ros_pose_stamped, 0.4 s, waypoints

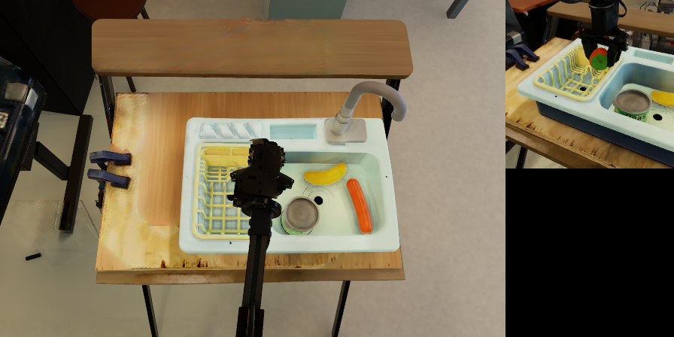R 351 -33 105, 6 -1 -100, 11 99 -1, 36. Camera 145 3 766, 34 -3 -94, 0 -100 4
pose: {position: {x: 0.3505, y: -0.0329, z: 0.1052}, orientation: {x: 0.054, y: 0.998, z: -0.006, w: 0.032}}
gripper: {position: 0.0363}

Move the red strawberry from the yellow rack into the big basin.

pose: {position: {x: 0.3713, y: -0.0801, z: 0.1048}, orientation: {x: 0.148, y: 0.989, z: -0.006, w: 0.010}}
gripper: {position: 0.0000}
